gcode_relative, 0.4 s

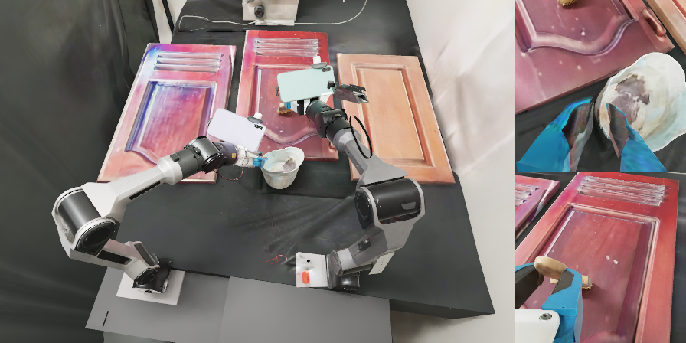R 508 -151 164, 82 15 -55, 18 -98 0, 25. L 322 -49 101, 46 -45 -76, -51 -84 19, 8. Camera -160 -35 883, 48 0 -88, -1 -100 -1

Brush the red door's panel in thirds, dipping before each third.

T1 G91 G1 X-15.4 Y0.5 Z-0.2 A-0.4 B0.4 C0.6 S0.0
T2 G91 G1 X0.0 Y0.0 Z0.0 A0.0 B0.0 C0.0 S6.1
